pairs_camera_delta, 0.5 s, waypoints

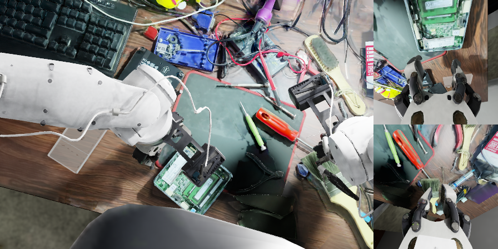R 269 27 923, 6 -2 100, 89 -45 -6, 21. L -42 44 952, 13 30 95, -67 73 -14, 67. Camera 1008, 0 -19 -98

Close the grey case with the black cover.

R: position x=+0 y=+0 z=+0 rotation rx=+0.0 ry=+0.1 rz=+0.0 grip=+1 | L: position x=-75 y=-100 z=+25 rotation rx=+0.0 ry=+0.1 rz=+0.0 grip=-33
